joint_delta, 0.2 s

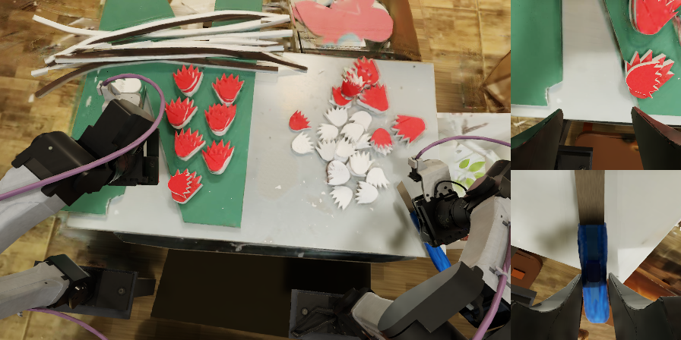R joints -39 88 56 -58 -9 -67, 183 -433 54, 10 12 -99, 47 -88 -5, 25. L joints -33 74 64 -60 -17 -34, 232 168 144, 44 7 -90, 9 -100 -4, 67. Camera 51 -84 840, 28 3 -96, 11 -99 0

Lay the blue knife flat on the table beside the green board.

R571436510474508606494 L500500500500500500501
